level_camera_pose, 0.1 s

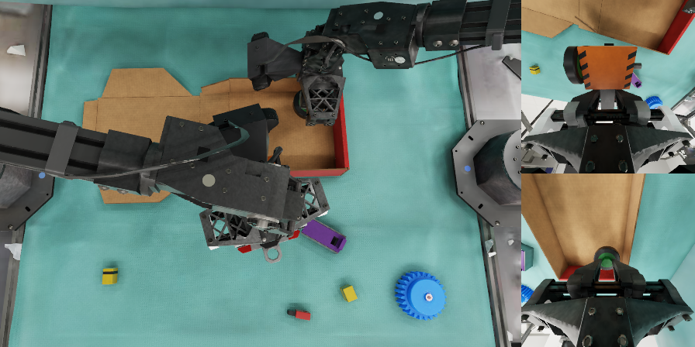R 106 608 273, -3 100 0, -2 0 100, 22. L 16 516 43, 0 100 -2, 96 1 29, 28. Camera 680, 2 98 21, 100 -2 0
R526652318497600500498500600022 L504629261500600498596501529028

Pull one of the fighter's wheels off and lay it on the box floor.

R527656318499600499498501600000 L504629261500600498596501529000
